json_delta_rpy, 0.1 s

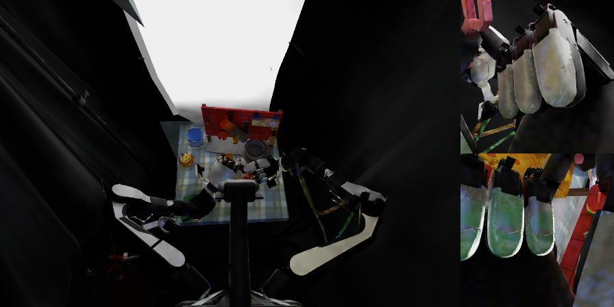R 379 -40 162, 21 95 23, -10 -21 97, 19, tips 50 100 68, 59 63 77, 27 85 -5, 45 78 -12, 57 81 -32. L 398 -1 173, 42 -74 -53, 37 -39 84, 23, tips 37 -97 72, 40 -52 78, 18 -76 6, 34 -76 -8, 48 -75 -21. Camera -30 3 1076, 47 2 -88, 1 -100 -1

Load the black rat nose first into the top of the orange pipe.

{"right": {"grip": 0.40}, "left": {"grip": 0.00}}
